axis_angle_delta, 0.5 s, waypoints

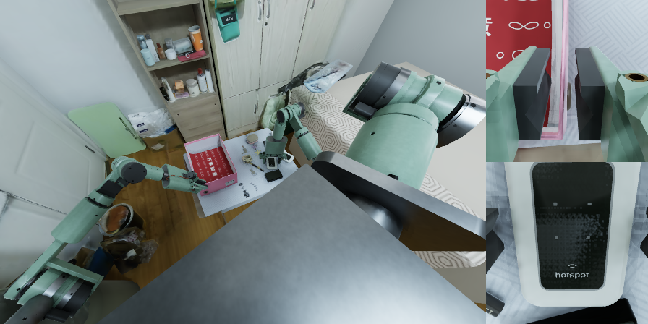R 420 -490 12, 0 0 -100, -62 -78 0, 70. L 481 -103 102, -15 -55 -82, -97 25 0, 14. Base. Head -38 55. Camera 95 -40 787, 45 -34 -82, -61 -79 0

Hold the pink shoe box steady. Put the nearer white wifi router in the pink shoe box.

right position: 0.0 0.0 0.0; rotation: 0.21 0.87 0.44 0.1; gripper: 5.2
left position: 0.2 0.0 0.0; rotation: 0.21 -0.52 0.83 0.3; gripper: 0.0
base: 0.0 0.0 0.0
